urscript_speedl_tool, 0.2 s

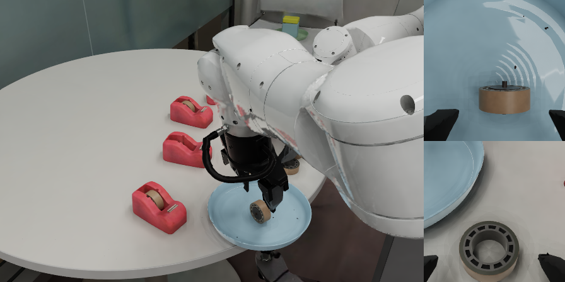R 107 529 721, -59 65 -49, -64 0 77, 59. L 77 502 558, 14 98 11, 57 1 -82, 56. Camera 562, 0 57 82, 100 0 0

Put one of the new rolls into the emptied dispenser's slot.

speedl(in_tool([-0.010, 0.004, 0.037, 0.00, 0.00, 0.00]), a=5) # right
rq_move(51) # right
speedl(in_tool([-0.004, 0.003, 0.046, 0.00, 0.00, -0.01]), a=5) # left
rq_move(60) # left
